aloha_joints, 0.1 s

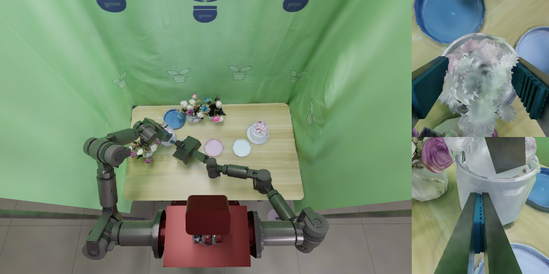R joints 152 -108 -12 51 10 -22 -111, 461 191 80, 51 72 -47, 81 -58 -1, 0. L joints -46 95 -116 96 21 20 2, 514 227 116, 31 -24 -92, -63 -77 -1, 57. Camera 38 14 1246, 37 -1 -93, 0 -100 1
[-0.796, 1.662, -2.018, 1.676, 0.373, 0.357, 0.027, 0.77, 2.647, -1.885, -0.217, 0.897, 0.179, -0.380, -1.942, 0.00]

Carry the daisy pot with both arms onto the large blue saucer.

[-0.813, 1.650, -2.028, 1.679, 0.364, 0.366, 0.023, 0.24, 2.669, -1.880, -0.214, 0.926, 0.200, -0.409, -1.944, 0.00]
